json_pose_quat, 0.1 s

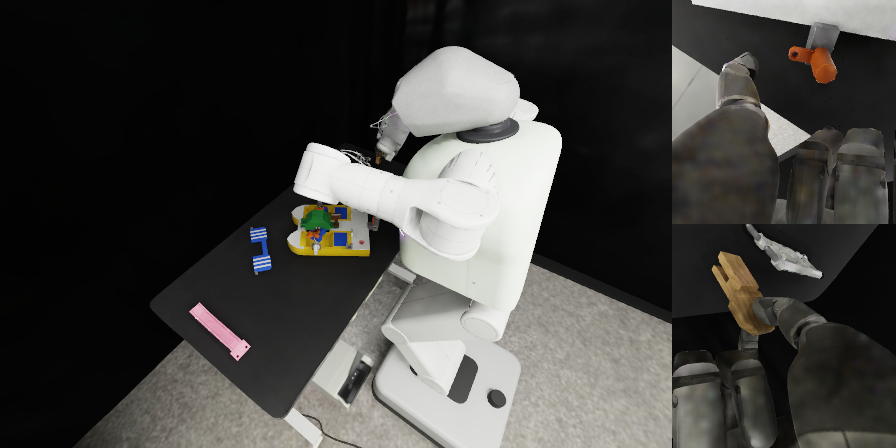R 471 -512 84, 45 -4 -89, 33 94 12, 3, tips -38 -90 190, -39 -101 192, -24 -79 96, -4 -83 91, 16 -88 80. L 259 -97 101, 18 -2 -98, -7 -100 1, 92, tips -57 44 199, -58 153 198, -25 76 100, -5 79 94, 14 83 85. Camera -22 656 935, 36 -57 -74, -84 -54 0
{"right": {"position": [0.471, -0.512, 0.084], "rotation": [0.230, 0.176, 0.957, 0.020], "gripper": 0.003, "thumb": [-0.038, -0.090, 0.190], "index": [-0.039, -0.101, 0.192], "middle": [-0.024, -0.079, 0.096], "ring": [-0.004, -0.083, 0.091], "little": [0.016, -0.088, 0.080]}, "left": {"position": [0.259, -0.097, 0.101], "rotation": [0.008, 0.995, -0.036, 0.093], "gripper": 0.092, "thumb": [-0.057, 0.044, 0.199], "index": [-0.058, 0.153, 0.198], "middle": [-0.025, 0.076, 0.100], "ring": [-0.005, 0.079, 0.094], "little": [0.014, 0.083, 0.085]}}

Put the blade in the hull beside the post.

{"right": {"position": [0.461, -0.503, 0.085], "rotation": [0.222, 0.201, 0.953, 0.034], "gripper": 0.000, "thumb": [-0.038, -0.090, 0.191], "index": [-0.039, -0.100, 0.192]}, "left": {"position": [0.258, -0.097, 0.101], "rotation": [0.004, 0.997, -0.010, 0.080], "gripper": 0.095, "thumb": [-0.057, 0.045, 0.199]}}
